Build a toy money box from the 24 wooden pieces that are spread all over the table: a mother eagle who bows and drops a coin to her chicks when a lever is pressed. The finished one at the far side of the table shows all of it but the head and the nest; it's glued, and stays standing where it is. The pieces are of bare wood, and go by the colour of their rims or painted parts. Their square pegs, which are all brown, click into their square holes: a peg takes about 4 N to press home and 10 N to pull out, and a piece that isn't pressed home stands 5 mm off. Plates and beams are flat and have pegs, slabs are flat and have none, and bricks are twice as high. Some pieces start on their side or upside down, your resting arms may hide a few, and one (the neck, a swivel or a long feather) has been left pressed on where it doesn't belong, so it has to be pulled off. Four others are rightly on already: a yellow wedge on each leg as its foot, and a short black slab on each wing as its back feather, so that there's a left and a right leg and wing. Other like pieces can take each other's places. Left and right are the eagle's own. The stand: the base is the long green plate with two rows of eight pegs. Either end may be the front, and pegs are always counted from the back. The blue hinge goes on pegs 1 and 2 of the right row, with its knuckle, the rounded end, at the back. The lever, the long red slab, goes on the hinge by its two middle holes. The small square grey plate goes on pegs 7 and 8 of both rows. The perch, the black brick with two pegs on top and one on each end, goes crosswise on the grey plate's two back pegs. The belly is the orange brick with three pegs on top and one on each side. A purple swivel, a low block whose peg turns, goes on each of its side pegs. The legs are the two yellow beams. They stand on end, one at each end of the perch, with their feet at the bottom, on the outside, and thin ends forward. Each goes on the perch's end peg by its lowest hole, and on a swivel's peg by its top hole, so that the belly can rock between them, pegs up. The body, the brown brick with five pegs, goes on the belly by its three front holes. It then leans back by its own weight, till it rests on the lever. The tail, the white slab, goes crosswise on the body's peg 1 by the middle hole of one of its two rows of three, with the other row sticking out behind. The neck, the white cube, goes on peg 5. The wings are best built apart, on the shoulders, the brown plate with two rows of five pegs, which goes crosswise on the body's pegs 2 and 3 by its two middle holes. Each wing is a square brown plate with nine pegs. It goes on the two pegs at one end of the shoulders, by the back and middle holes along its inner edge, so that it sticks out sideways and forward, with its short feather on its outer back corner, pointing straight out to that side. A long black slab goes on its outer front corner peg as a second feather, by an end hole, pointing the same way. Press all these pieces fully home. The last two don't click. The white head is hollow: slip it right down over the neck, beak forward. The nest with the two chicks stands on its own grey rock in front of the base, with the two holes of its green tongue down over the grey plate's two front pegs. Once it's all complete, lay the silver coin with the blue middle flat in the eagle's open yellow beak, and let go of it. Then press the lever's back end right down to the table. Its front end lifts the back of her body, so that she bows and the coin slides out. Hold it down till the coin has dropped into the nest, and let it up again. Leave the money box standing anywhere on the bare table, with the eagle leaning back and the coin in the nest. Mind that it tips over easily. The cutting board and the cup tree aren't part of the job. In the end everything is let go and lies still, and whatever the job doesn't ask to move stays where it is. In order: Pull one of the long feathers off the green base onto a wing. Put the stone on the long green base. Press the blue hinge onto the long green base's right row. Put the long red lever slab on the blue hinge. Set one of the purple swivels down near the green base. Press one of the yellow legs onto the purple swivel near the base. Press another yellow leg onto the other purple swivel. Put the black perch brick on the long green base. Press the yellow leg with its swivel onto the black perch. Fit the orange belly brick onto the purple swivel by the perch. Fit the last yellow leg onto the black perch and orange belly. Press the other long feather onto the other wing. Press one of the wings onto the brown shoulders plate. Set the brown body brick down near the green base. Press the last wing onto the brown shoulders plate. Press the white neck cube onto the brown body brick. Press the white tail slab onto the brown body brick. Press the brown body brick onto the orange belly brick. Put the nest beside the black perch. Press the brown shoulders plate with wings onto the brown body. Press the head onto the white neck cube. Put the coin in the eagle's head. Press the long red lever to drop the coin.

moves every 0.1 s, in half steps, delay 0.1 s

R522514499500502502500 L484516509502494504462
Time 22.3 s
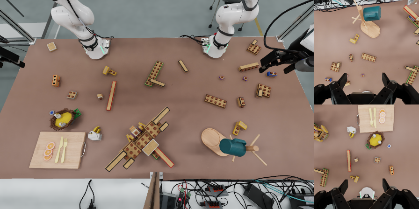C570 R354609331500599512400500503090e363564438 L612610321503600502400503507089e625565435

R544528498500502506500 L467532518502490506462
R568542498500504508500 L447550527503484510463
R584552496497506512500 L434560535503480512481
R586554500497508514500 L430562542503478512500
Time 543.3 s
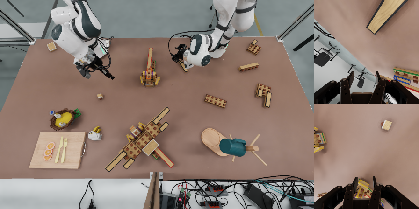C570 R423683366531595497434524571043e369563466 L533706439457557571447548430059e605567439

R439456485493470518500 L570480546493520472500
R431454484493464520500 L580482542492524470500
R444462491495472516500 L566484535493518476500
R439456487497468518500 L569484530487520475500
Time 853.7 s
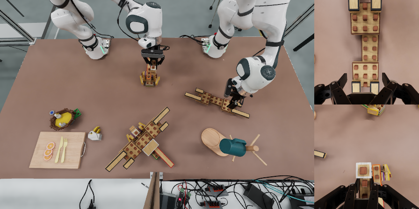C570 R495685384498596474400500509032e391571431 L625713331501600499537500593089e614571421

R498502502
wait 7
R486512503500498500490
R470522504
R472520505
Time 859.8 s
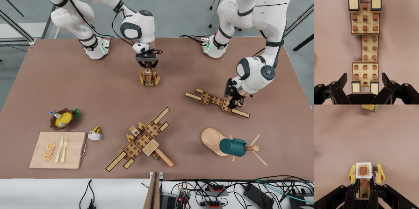C570 R485695385497596473400499506032e389569433 L625713331501600499537500593089e614571421

R500508502
R500510502
R498510502
R498510502
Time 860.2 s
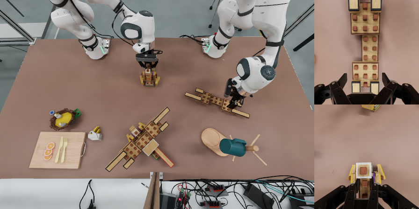C570 R484696385497596472400499506032e389570433 L625713331501600499537500593089e614571421

R498510502
R498508502
R498506502
R500504502
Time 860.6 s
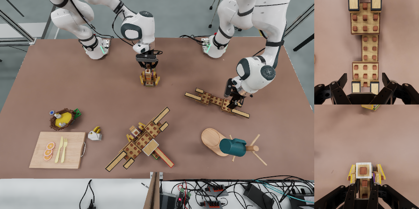C570 R484696385497596472400499506032e389570432 L625713331501600499537500593089e614571421

R500504502
R500504502
R498504502
R498504502
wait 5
R498506500
R500510498
R498514500
R498518502
R496524502
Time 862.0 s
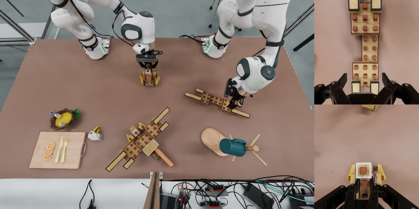C570 R485697385497596472400499506032e389570432 L625713331501600499537500593089e614571421

R494528504504498500490
R492532506
R492536508
R490540507506500500490
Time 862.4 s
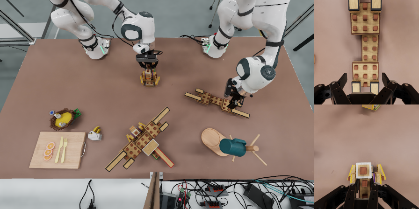C570 R485697385498596472400499506032e389570432 L625713331501600499537500593089e614571421

R487542509506500502490
R487546511508500502490
R485550511508500502490
R485544511508500502490
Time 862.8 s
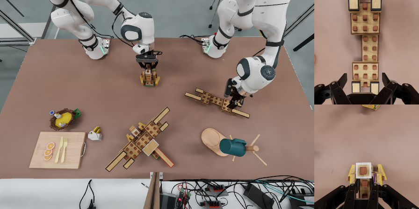C570 R484698385498596472400500506032e390570432 L625713331501600499537500593089e614571421

R485544511508500504490
R485544511508500504490
R485544511508500504490
R485544511508500504490
R485544511508500504490
R485544511508500504490
R485544511508500504490
R490532507506500502490
R494518504504500502490
R496508502502500500490
R500498500
R500498502498500500490
R500498502494500500490
R500498504486500501490
R500500506478500501490
